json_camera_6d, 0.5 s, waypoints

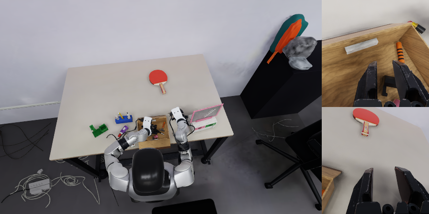R 107 26 1078, -10 -57 82, 90 -41 -17, 30. L -43 121 1103, 39 -27 88, 92 13 -37, 21. Camera 1051, -1 -54 -84
{"right": {"position": [0.107, 0.026, 1.078], "rotation": [-0.427, -0.716, -0.553, 0.898, -0.406, -0.168], "gripper": 0.030}, "left": {"position": [-0.043, 0.121, 1.103], "rotation": [0.019, -0.955, -0.296, 0.921, 0.132, -0.367], "gripper": 0.021}}

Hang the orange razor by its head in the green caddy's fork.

{"right": {"position": [0.107, 0.026, 1.078], "rotation": [-0.427, -0.716, -0.552, 0.898, -0.407, -0.168], "gripper": 0.030}, "left": {"position": [0.002, 0.129, 1.113], "rotation": [-0.009, -0.964, -0.266, 0.921, 0.096, -0.378], "gripper": 0.020}}
